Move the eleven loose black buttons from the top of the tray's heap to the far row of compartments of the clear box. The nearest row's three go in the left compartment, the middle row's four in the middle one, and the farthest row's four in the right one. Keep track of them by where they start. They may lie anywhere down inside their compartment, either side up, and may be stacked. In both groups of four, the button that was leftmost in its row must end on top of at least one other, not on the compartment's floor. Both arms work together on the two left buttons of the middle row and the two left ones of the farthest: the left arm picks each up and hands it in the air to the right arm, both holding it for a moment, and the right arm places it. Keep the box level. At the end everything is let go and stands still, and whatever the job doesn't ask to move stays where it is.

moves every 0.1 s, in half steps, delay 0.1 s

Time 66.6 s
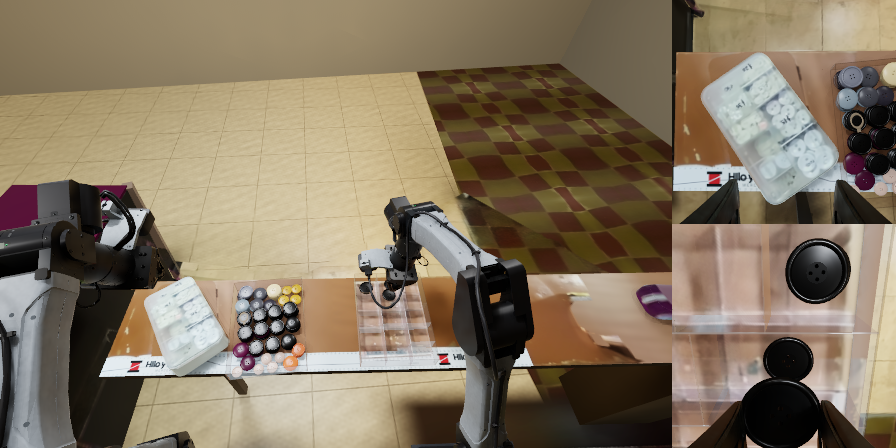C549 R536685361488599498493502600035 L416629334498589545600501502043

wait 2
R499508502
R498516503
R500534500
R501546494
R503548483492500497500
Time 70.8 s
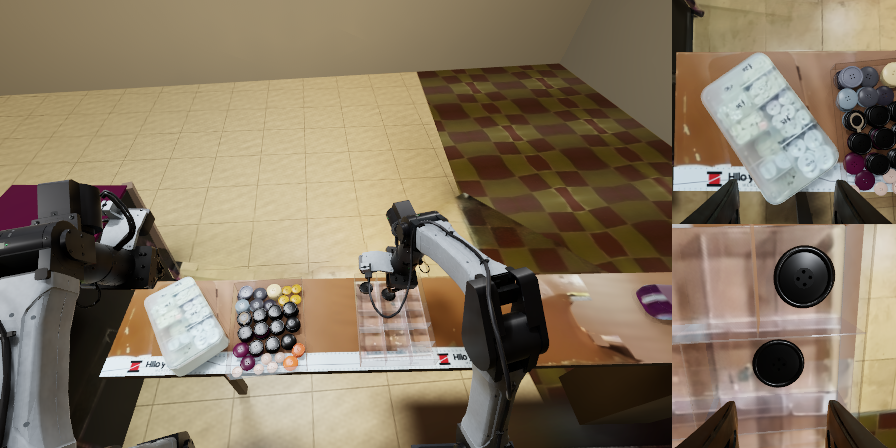C549 R534685360485599507496492600042 L416629334498589545600501502043

R340462480504540509500
R334468483501548510500
R340484484495554508500
R341490483493558507500
R342490481495558508500
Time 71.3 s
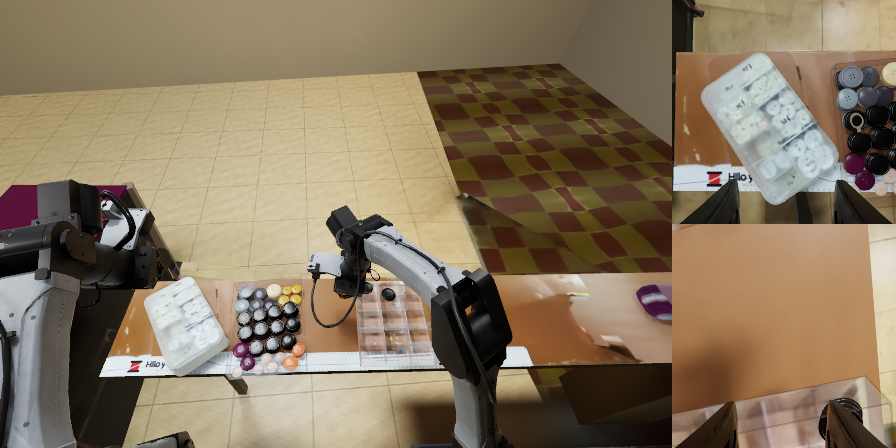C549 R502682354482598508513495599042 L416629334498589545600501502043

R340488480496556510500
R369494484499548509500
R397504487500542507500
R442508492502530504500
R466508498505520503500
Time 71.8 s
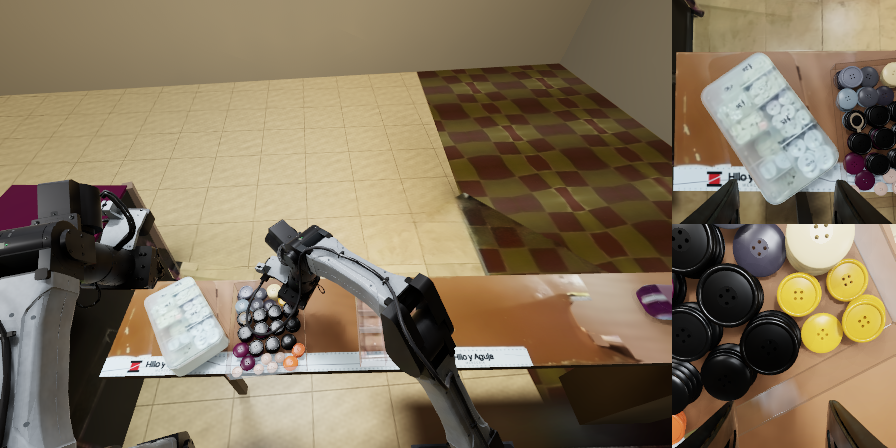C549 R474685349480598507537501593042 L416629334498589545600501502043

R479500503507512504500
R488500500506508501500
R493500496504504498500
R493496496
R492494497
